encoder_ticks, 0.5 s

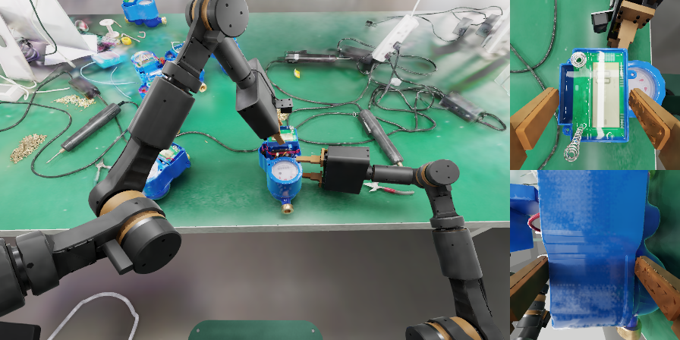R joints 138 -97 83 82 70 -75 -153, 553 -119 79, 22 96 -17, -3 -17 -99, 59. L joints -159 -131 108 -62 -14 105 40, 589 -55 175, -1 -48 -88, -100 -3 2, 52. Base. Head 0 55. Camera 191 0 587, 57 0 -82, 0 -100 0
3618,946,2992,2981,2839,1198,309,59,234,558,3274,1337,1892,3240,2506,52,0,0,2048,2048,2673

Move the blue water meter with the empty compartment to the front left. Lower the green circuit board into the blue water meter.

3618,946,2992,2981,2839,1198,309,17,242,560,3278,1340,1892,3231,2506,41,0,0,2048,2048,2671
